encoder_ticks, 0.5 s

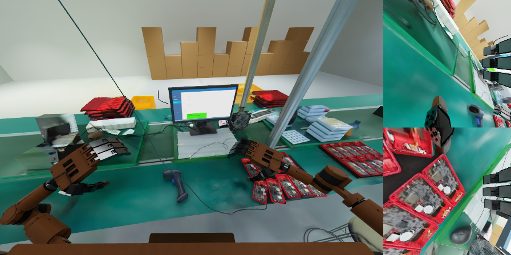R joints 125 -34 -132 -82 -13 -37 63, 505 -335 29, 3 -4 -100, -100 0 -3, 114, tips -140 -28 146, -226 -162 111, -203 -194 107, -176 -221 94. L joints -91 -91 -157 92 -111 -114 -78, 440 424 116, 33 -1 -94, 94 1 33, 121, tips -132 38 143, -217 178 106, -191 208 105, -162 233 93. Torso joints 513. Base. Camera 83 -2 672, 79 0 -61, 0 -100 0
3471,1663,548,1112,1899,1622,2766,114,-140,-28,146,-226,-162,111,-203,-194,107,-176,-221,94,1016,1011,259,3094,791,746,1162,121,-132,38,143,-217,178,106,-191,208,105,-162,233,93,513,0,0,2048

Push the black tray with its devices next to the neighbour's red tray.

3377,1693,571,855,1893,1829,2738,114,-132,-30,147,-225,-161,112,-203,-194,107,-176,-220,94,1016,1011,259,3094,790,746,1162,121,-132,38,143,-216,178,106,-191,208,106,-161,233,94,513,0,0,2049
